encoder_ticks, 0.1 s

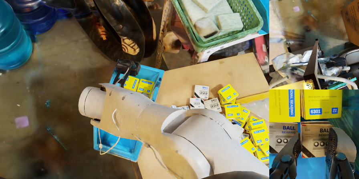R joints 6 -117 -81 -42 131 57 -4, 500 -69 55, 25 -44 -86, -53 -81 26, 35. L joints 117 15 -147 -106 -14 11 -72, 461 341 474, 54 -14 -83, -29 -96 -3, 121. Camera 186 27 1016, 34 -9 -94, -26 -96 0
2111,711,1121,1565,3541,2700,2007,35,3376,2214,373,840,1886,2177,1233,121

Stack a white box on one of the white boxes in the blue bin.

2111,711,1121,1565,3540,2700,2010,33,3376,2214,373,840,1886,2177,1233,121
